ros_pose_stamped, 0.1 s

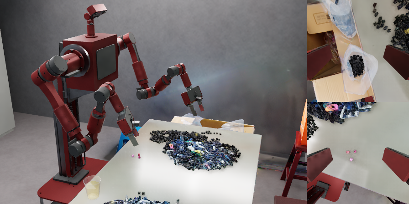R 399 -319 118, 39 15 -91, 34 -94 -1, 92. L 595 213 88, 44 -12 -89, -25 -97 0, 92. Camera 983 -1680 849, -32 88 -34, 94 34 0
right_pose: {position: {x: 0.3994, y: -0.3191, z: 0.1177}, orientation: {x: -0.962, y: -0.166, z: -0.212, w: 0.040}}
right_gripper: {position: 0.0920}
left_pose: {position: {x: 0.5951, y: 0.2132, z: 0.0883}, orientation: {x: 0.964, y: -0.121, z: 0.233, w: 0.032}}
left_gripper: {position: 0.0918}

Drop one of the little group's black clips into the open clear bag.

right_gripper: {position: 0.0913}
left_pose: {position: {x: 0.5976, y: 0.2096, z: 0.0907}, orientation: {x: 0.964, y: -0.124, z: 0.234, w: 0.035}}
left_gripper: {position: 0.0916}
